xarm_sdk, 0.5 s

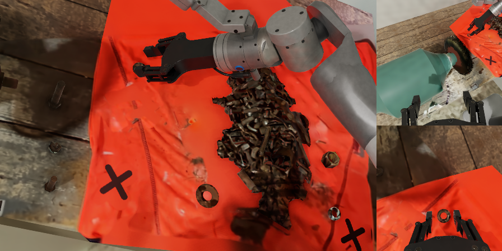R 569 72 36, 14 60 -78, 97 -23 0, 37. L 256 433 298, 75 -32 -58, -38 -92 2, 72. Camera 76 237 727, 48 -30 -83, 9 -92 38
right.set_servo_cartesian([569.1, 72.3, 35.5, -179.7, -38.3, 76.2])
right.set_gripper_position(430)
left.set_servo_cartesian([256.0, 432.8, 298.3, 178.4, -54.2, -21.1])
left.set_gripper_position(850)

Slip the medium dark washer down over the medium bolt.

right.set_servo_cartesian([572.0, 72.3, 18.4, -180.6, -38.0, 76.7])
right.set_gripper_position(442)
